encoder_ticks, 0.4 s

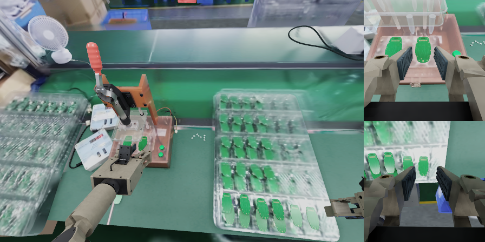R joints 165 -79 46 84 66 -129 -118, 408 -374 118, 0 0 -100, -7 -100 0, 31. L joints -115 -114 154 -84 31 95 -58, 555 124 98, 74 0 -67, -1 -100 -1, 33. Camera 362 -42 561, 54 8 -84, 6 -100 -5
3928,1150,2573,3003,2797,577,703,31,737,748,3797,1089,2401,3126,1384,33

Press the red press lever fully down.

3928,1150,2573,3003,2797,577,703,30,767,744,3860,927,2429,3270,1421,33
